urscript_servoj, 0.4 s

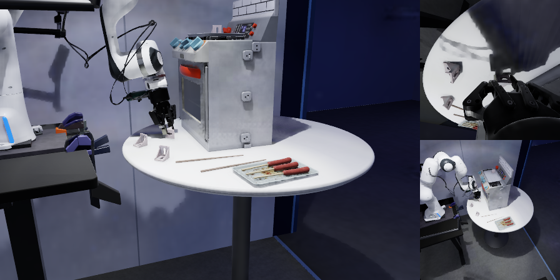R joints 4 34 7 -127 -57 159 120, 517 101 26, 15 -21 -97, 83 56 1, 42. Camera 134 -1094 367, 41 86 -29, 90 -43 0
servoj([0.0638, 0.5901, 0.1204, -2.2247, -0.9956, 2.7787, 2.0955])
rq_move(132)

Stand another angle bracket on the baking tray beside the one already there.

servoj([0.1036, 0.5772, 0.1501, -2.2099, -0.8334, 2.6763, 2.2602])
rq_move(163)
